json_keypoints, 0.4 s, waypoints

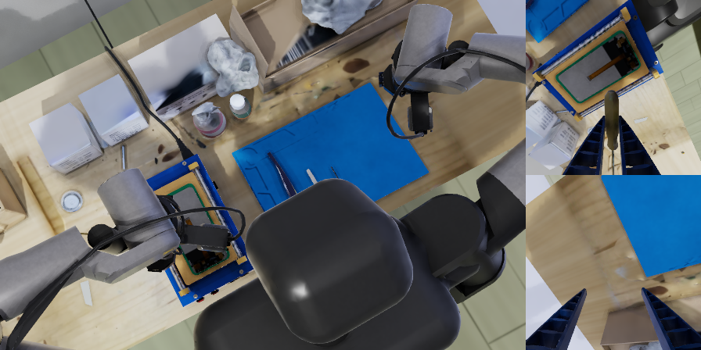R 274 -406 148, 0 -21 -98, 42 89 -19, 69. L 236 153 230, -1 0 -100, -84 54 1, 16. Camera 77 45 1381, 15 -8 -99, -49 -87 0
{"right": {"points": [274.3, -380.6, 264.9, 255.0, -445.2, 156.1, 292.5, -365.8, 139.0]}, "left": {"points": [237.2, 152.8, 350.0, 221.0, 163.0, 230.2, 250.9, 143.7, 229.8]}}

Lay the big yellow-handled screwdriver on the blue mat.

{"right": {"points": [274.1, -380.7, 264.8, 254.7, -445.7, 156.0, 292.5, -365.5, 138.8]}, "left": {"points": [243.9, 82.7, 395.4, 236.9, 89.3, 275.3, 251.6, 75.8, 275.4]}}
